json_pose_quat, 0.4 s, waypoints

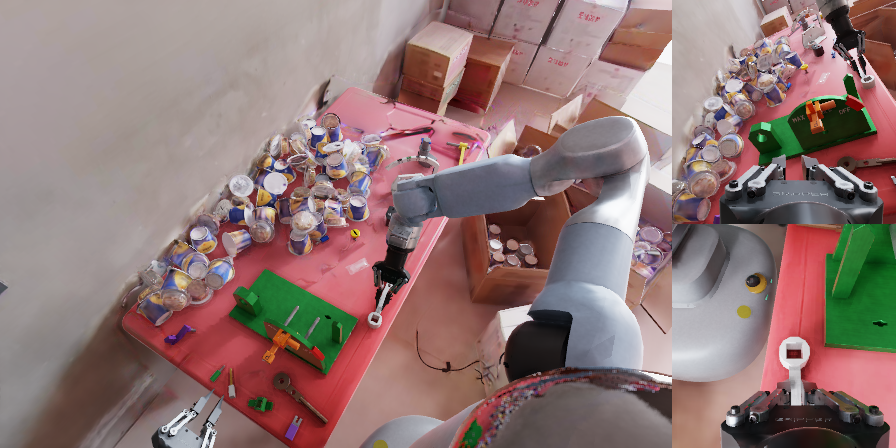R 290 -340 15, -9 52 -85, 98 17 0, 12. L 411 49 198, 29 -81 -51, -90 -6 -43, 18. Camera 149 61 906, 34 -50 -80, -82 -57 0
{"right": {"position": [0.290, -0.340, 0.015], "rotation": [0.213, -0.618, -0.736, -0.178], "gripper": 0.012}, "left": {"position": [0.411, 0.049, 0.198], "rotation": [0.171, 0.559, -0.664, 0.466], "gripper": 0.018}}

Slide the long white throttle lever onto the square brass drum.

{"right": {"position": [0.290, -0.340, 0.022], "rotation": [0.213, -0.617, -0.736, -0.177], "gripper": 0.000}, "left": {"gripper": 0.019}}
